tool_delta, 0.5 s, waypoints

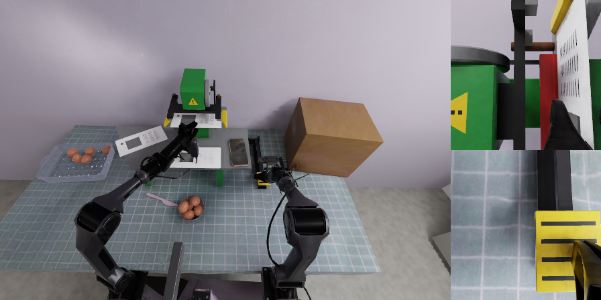R 223 807 484, -1 88 47, 100 0 2, 0. L -115 583 594, 50 -1 87, 0 100 1, 32. Camera 893, 2 78 63, 100 -3 0

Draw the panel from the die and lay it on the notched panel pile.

R500500500 L495506506499499500468
